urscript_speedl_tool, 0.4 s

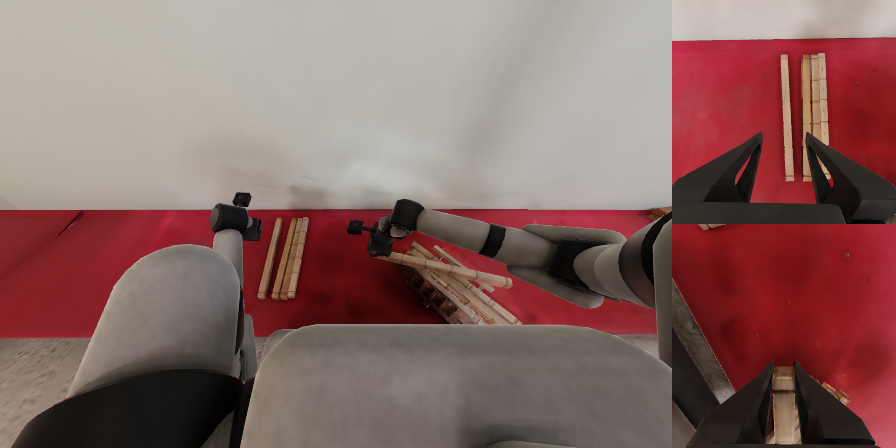R 125 546 404, -19 97 14, 29 -8 95, 24. L -281 506 456, 1 82 58, 100 0 -3, 53. Base. Camera 717, 0 72 70, 100 0 0

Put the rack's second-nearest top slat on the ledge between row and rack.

speedl(in_tool([0.081, -0.088, 0.008, 0.16, 0.05, -0.43]), a=5) # right
rq_move(255) # right
speedl(in_tool([0.000, 0.000, 0.000, 0.00, 0.00, 0.00]), a=5) # left
rq_move(102) # left
set_base([0.000, 0.000, 0.000])
